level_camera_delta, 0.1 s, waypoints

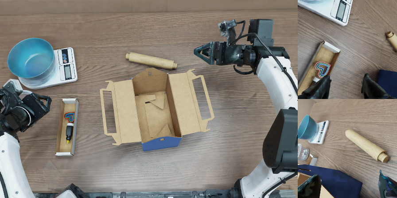R 162 703 429, -79 48 38, 61 68 42, 56. L -325 709 258, 18 75 64, 76 -52 39, 31. Camera 900, -1 93 36, 100 1 0

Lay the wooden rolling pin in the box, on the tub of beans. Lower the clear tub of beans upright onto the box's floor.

R485497524510490492501 L472507501492499512501
